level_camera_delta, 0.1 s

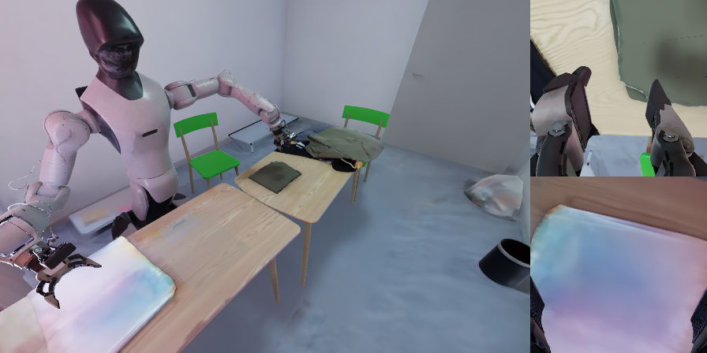R -540 651 342, 77 58 -25, -32 2 -95, 121. L 122 680 1249, 39 92 1, -76 33 -56, 41. Camera 854, 0 59 81, 100 0 0

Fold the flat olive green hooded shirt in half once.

done
